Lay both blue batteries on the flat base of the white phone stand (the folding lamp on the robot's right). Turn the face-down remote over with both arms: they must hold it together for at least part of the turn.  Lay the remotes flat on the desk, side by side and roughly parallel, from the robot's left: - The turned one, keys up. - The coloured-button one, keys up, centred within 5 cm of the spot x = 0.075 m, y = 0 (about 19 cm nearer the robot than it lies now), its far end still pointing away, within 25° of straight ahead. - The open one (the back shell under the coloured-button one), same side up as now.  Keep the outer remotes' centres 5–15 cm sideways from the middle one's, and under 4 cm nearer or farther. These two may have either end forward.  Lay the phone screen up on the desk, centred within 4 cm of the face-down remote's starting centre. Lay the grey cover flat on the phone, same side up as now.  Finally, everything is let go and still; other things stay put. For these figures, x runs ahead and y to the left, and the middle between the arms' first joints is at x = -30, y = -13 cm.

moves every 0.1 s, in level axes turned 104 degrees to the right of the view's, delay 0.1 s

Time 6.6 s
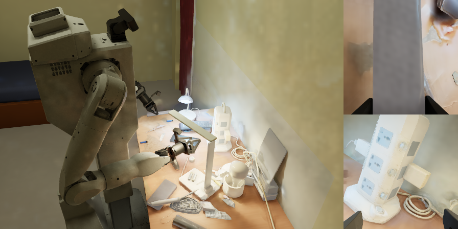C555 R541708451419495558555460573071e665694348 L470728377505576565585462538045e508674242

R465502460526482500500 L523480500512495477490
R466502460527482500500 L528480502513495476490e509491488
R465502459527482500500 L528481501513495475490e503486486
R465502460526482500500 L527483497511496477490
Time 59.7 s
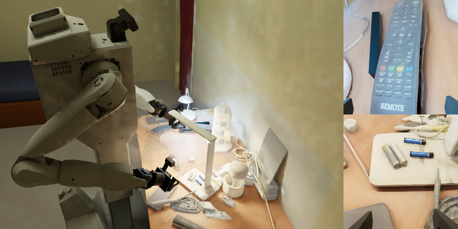C555 R607721440434558547558500581054e675667312 L480731424464558573593517532080e463673286

hold
hold
L500502499
hold
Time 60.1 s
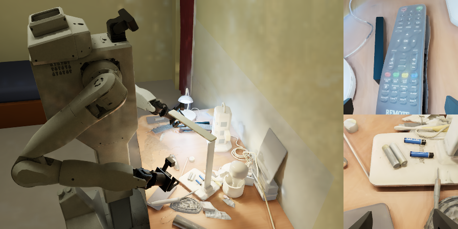C555 R607721440434558547558500581054e675667312 L478730425464557573593518532080e463673286

hold
hold
hold
hold
hold
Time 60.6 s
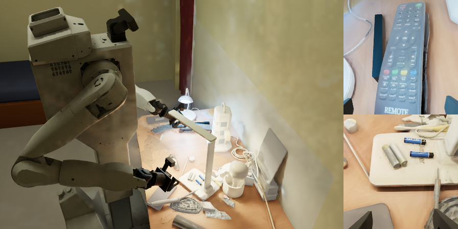C555 R607721440434558547558500581054e675667312 L479730425464558573593518532080e463673286

hold
L499505501502502499500
L497509502504505498500
L492514502505507498500
L491516501504507498500
L489514501503505498500
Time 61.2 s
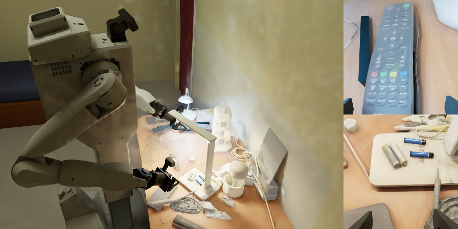C555 R607721440434558547558500581054e675667312 L479735426473555579596512524080e463673285

L492506501502502499500
L493503503501501499500
L495504503501501498500
L495505504502500497500
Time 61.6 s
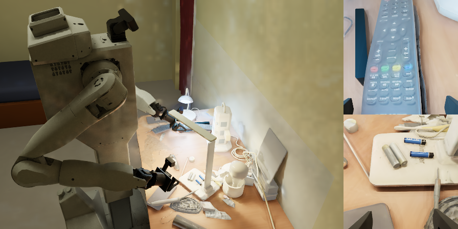C555 R607721440434558547558500581054e675667312 L477739427478554581597509521080e462672284

L495505504501500497500
L497504503
L498502504501500498500
L498502504
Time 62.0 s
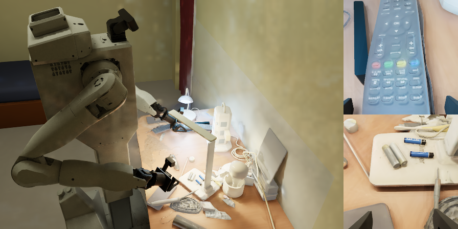C555 R607721440434558547558500581054e675667312 L476742427481555582598505520080e462672285

L498502503501500499460
L498499502501500499460
L498498502501500500473
L498498501500500500485e503502499
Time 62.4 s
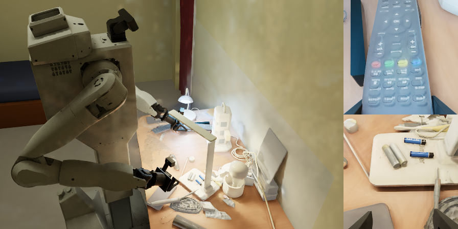C555 R607721440434558547558500581054e675667312 L476743428482554582598503520055e463672285

L498498501500500500485
L498497502501499500485
hold
hold
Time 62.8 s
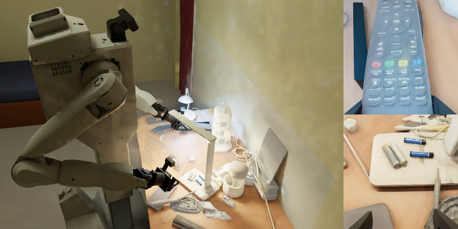C555 R607721440434558547558500581054e675667312 L475742428482554582598503520055e463673285

hold
hold
hold
hold
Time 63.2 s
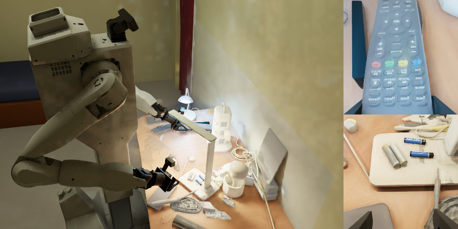C555 R607721440434558547558500581054e675667312 L476742428482554582598503520055e463673285

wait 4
L501498499500500502490
L501495499500500503490
L504490496499500505490
L507486494498501507490
L508488494499501505490
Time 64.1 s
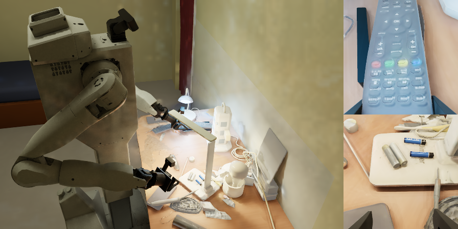C555 R607721440434558547558500581054e675667312 L476739428478553582597509521054e463673285

L505493493499500503490
L502498494
L501499496
L501501497
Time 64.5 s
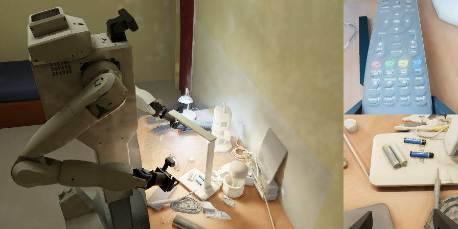C555 R607721440434558547558500581054e675667312 L477736427476553581597513521054e463672284

L501501498
hold
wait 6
L506497496
L512495492
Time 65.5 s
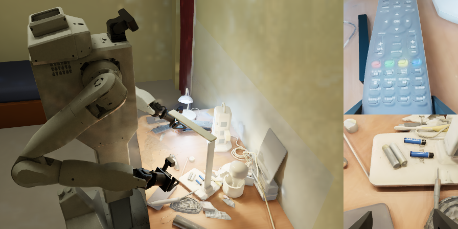C555 R607721440434558547558500581054e675667312 L478736426476553581597513521054e463672283

L525495490499499499490
L533498488499498498490
L534498490499498497490
L537501493499497497490
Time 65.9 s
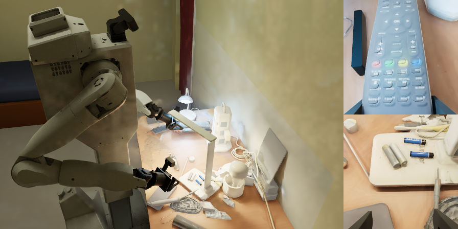C555 R607721440434558547558500581054e675667312 L484734422473554580596514523054e464672281

L537502494499496497490
L541502495499496496490e530524496
L529502497500498496490e526519494
L525508492499497496490
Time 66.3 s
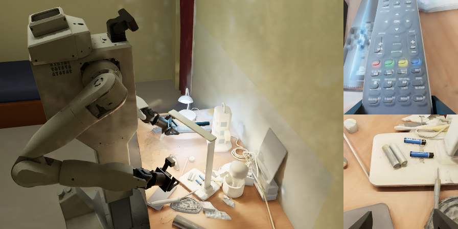C555 R607721440434558547558500581054e675667312 L499735419471556577596511528054e471678280

L521510490499497497490
L517507492500497498490
L517506494e524512490
L512504497e524512490
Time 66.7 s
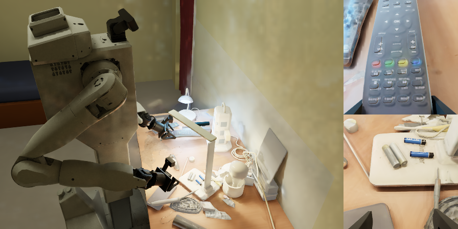C555 R607721440434558547558500581054e675667312 L505738415469558576595509531054e478682277

L511509494499499498490
L508510495
L504508498
L502507500e517507494
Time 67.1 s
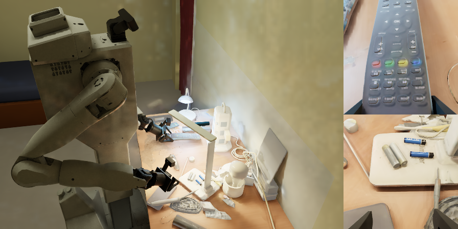C555 R607721440434558547558500581054e675667312 L509741413470559575595508532054e484685274

L503507499500499499490e520508493
L507510497
L509512497
L502506501500500499514
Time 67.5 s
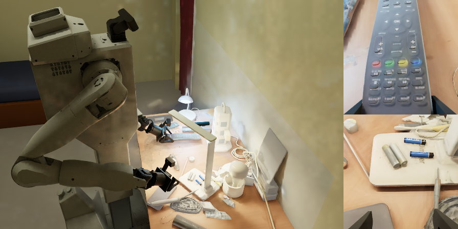C555 R607721440434558547558500581054e675667312 L509743412469558575594508533054e489687273

L500502501500500499511e507503498
L501501502500500500508e507503498
L502502501
L504502500
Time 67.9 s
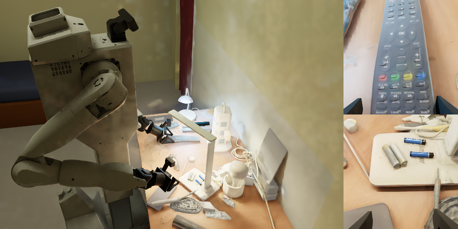C555 R607721440434558547558500581054e675667312 L508743413468557575594508533064e490687272

L503502499
hold
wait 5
L498493501
L497486502
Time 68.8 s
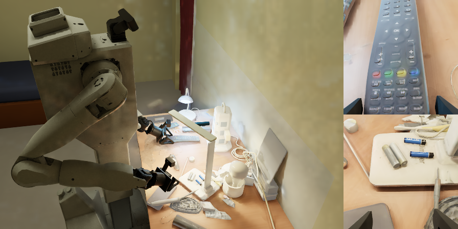C555 R607721440434558547558500581054e675667312 L509743413469558575594508533064e490688272

L484479507497502500500
L469474512493504501500e488496505
L457478515493504502500e486496508
L459485515494503502500
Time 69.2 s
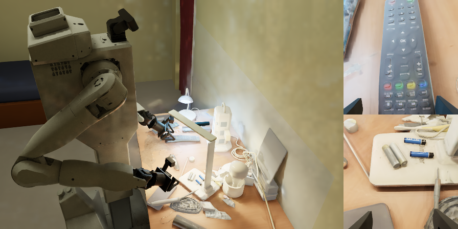C555 R607721440434558547558500581054e675667312 L502737415472564571595509529064e488687274

L470495512493504501500
L477497508496502501500
L478498507498501501500
L479501507497502501500
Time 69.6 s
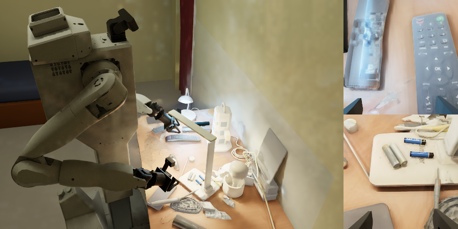C555 R607721440434558547558500581054e675667312 L492734420475569568596512524064e482685278

L478503506497501501500
L478500507499501502500
L484500505499501501500
L488500503
